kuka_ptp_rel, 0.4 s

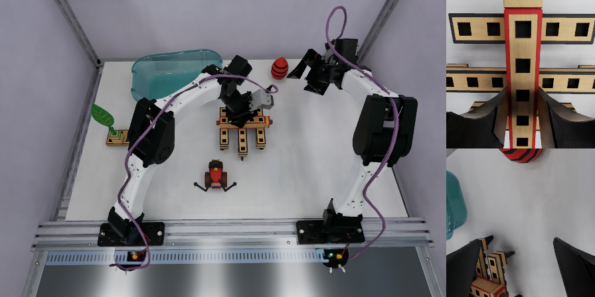R joints -5 111 84 -17 -25 28, 505 -255 137, 68 37 -63, -12 -79 -60, 85. L joints -40 130 115 -55 22 46, 366 -45 89, 1 -50 -87, -100 -1 -1, 31. Camera -165 17 872, 48 0 -88, -1 -100 -1

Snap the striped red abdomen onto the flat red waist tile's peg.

R: PTP_REL {A1 1.71, A2 1.83, A3 -4.47, A4 14.31, A5 2.81, A6 -9.54}
R: GRIP(86.1)
L: GRIP(17.3)
